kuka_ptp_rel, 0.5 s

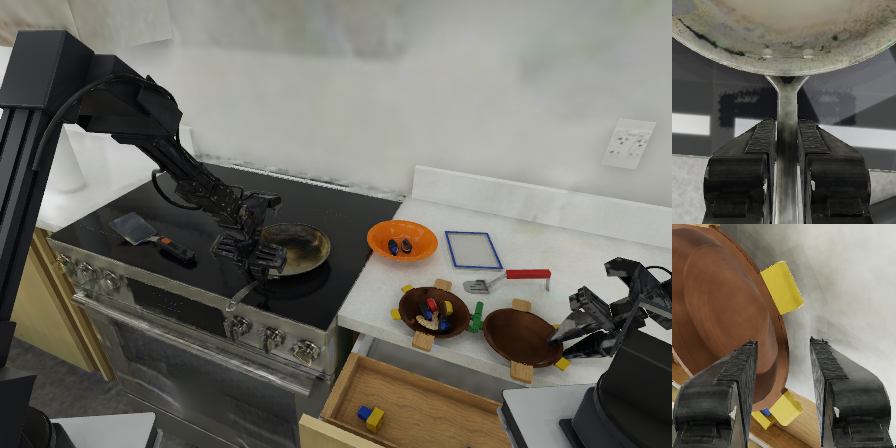R joints -48 42 33 55 46 -75, 256 -415 29, 28 55 -79, -34 -71 -62, 31. L joints -21 41 10 3 19 1, 456 128 42, 28 -11 -95, -39 -92 0, 12. Camera -186 16 596, 84 -6 -54, -8 -100 0

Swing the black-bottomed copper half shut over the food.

R: PTP_REL {A1 0.00, A2 0.00, A3 0.00, A4 -0.05, A5 0.03, A6 0.00}
L: PTP_REL {A1 4.14, A2 4.59, A3 -10.37, A4 -5.48, A5 3.99, A6 9.89}
L: GRIP(0.0)
